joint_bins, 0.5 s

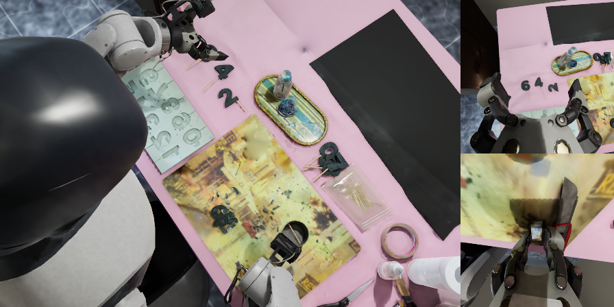R joints -26 -15 -13 -123 -9 41 48, 210 -288 15, 0 0 -100, 23 -97 0, 26. L joints 88 -84 -93 -126 77 -7 -63, 462 238 221, 81 -14 -57, -16 -99 1, 121. Camera 170 -217 1206, 15 20 -97, 80 -60 0

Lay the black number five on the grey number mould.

129 129 128 126 127 128 130 61 128 128 128 128 128 128 128 255
